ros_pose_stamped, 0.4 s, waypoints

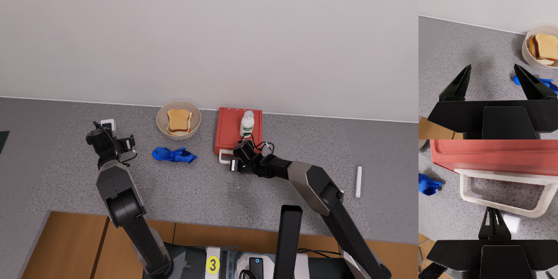R 378 83 36, 40 35 -84, 13 -93 -33, 0. L 384 531 183, 79 22 -57, 26 -97 -1, 94. Camera -102 147 1002, 53 5 -85, 8 -100 -1
right_pose: {position: {x: 0.3780, y: 0.0831, z: 0.0362}, orientation: {x: -0.960, y: -0.028, z: -0.215, w: 0.179}}
right_gripper: {position: 0.0000}
left_pose: {position: {x: 0.3839, y: 0.5311, z: 0.1831}, orientation: {x: -0.880, y: -0.114, z: -0.457, w: 0.064}}
left_gripper: {position: 0.0942}

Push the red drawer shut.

right_pose: {position: {x: 0.3814, y: 0.0822, z: 0.0362}, orientation: {x: -0.958, y: -0.027, z: -0.222, w: 0.179}}
left_pose: {position: {x: 0.3840, y: 0.5308, z: 0.1830}, orientation: {x: -0.880, y: -0.115, z: -0.456, w: 0.064}}
left_gripper: {position: 0.0947}
